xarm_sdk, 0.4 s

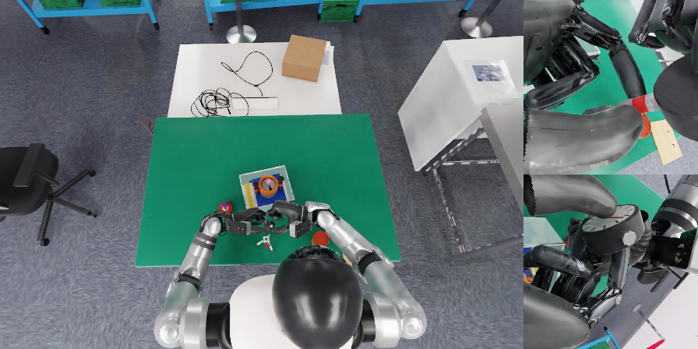R 286 36 328, -54 76 -37, 67 65 35, 20, tips 35 136 102, 44 131 142, 30 99 79, 7 105 80, -18 110 73. L 293 49 289, -68 -71 -20, -74 67 11, 8, tips 71 -132 82, 88 -117 130, 48 -91 76, 27 -99 79, 11 -103 74. Camera 51 53 1287, 42 0 -91, -4 -100 -2
right.set_servo_cartesian([286.2, 36.3, 328.1, 136.4, -59.6, 173.5])
right.set_gripper_position(169)
right.move_thumb(35.1, 136.0, 102.0)
right.move_index(44.1, 131.2, 142.3)
right.move_middle(29.9, 99.1, 79.4)
right.move_ring(6.7, 105.3, 80.1)
right.move_little(-18.3, 110.3, 73.1)
left.set_servo_cartesian([293.4, 49.4, 289.4, 151.0, -76.6, -103.9])
left.set_gripper_position(66)
left.move_thumb(71.3, -131.8, 81.5)
left.move_index(87.8, -117.0, 129.7)
left.move_middle(47.6, -91.2, 75.6)
left.move_ring(27.3, -98.9, 79.3)
left.move_little(11.0, -103.4, 74.3)

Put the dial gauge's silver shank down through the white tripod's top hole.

right.set_servo_cartesian([285.9, 36.5, 327.8, 136.3, -59.6, 173.5])
right.set_gripper_position(2)
right.move_thumb(35.1, 137.2, 97.8)
left.set_servo_cartesian([293.5, 49.6, 289.4, 150.6, -76.6, -103.5])
left.set_gripper_position(270)
left.move_thumb(72.5, -131.3, 84.5)
left.move_index(88.1, -118.5, 130.6)
